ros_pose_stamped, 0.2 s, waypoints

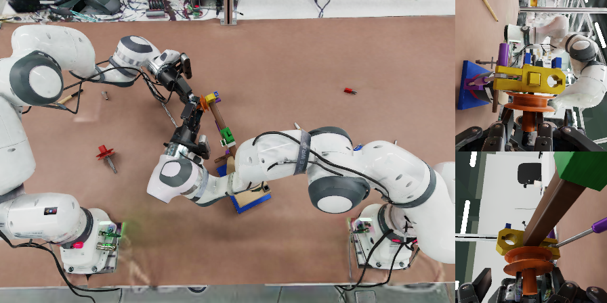R 391 119 214, 95 -32 -6, -8 -4 -100, 74. L 398 131 202, -74 -67 -4, 0 -6 100, 28. Camera -85 18 1042, 34 0 -94, -1 -100 -1
right_pose: {position: {x: 0.3905, y: 0.1195, z: 0.2142}, orientation: {x: -0.446, y: 0.578, z: -0.569, w: 0.379}}
right_gripper: {position: 0.0742}
left_pose: {position: {x: 0.3984, y: 0.1306, z: 0.2021}, orientation: {x: 0.663, y: -0.279, z: -0.296, w: 0.628}}
left_gripper: {position: 0.0282}

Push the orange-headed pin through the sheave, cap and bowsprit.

right_pose: {position: {x: 0.3980, y: 0.1133, z: 0.2090}, orientation: {x: -0.443, y: 0.577, z: -0.572, w: 0.379}}
right_gripper: {position: 0.0738}
left_pose: {position: {x: 0.3957, y: 0.1345, z: 0.2077}, orientation: {x: 0.656, y: -0.283, z: -0.299, w: 0.632}}
left_gripper: {position: 0.0275}
